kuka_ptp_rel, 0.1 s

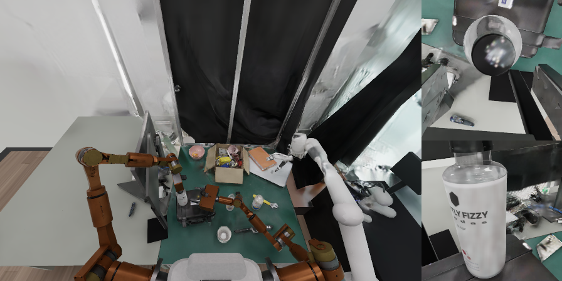R joints 127 -95 -114 -85 68 41 -39, 434 118 274, 28 95 -15, 96 -29 -5, 84. L joints -53 65 48 -109 -140 52 9, 447 208 370, -1 0 -100, -94 -34 1, 47. Camera -59 18 1329, 68 -1 -74, 0 -100 0

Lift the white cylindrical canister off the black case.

R: PTP_REL {A1 1.64, A2 0.20, A3 -1.80, A4 0.78, A5 -0.86, A6 -0.46, A7 1.51}
L: GRIP(45.0)
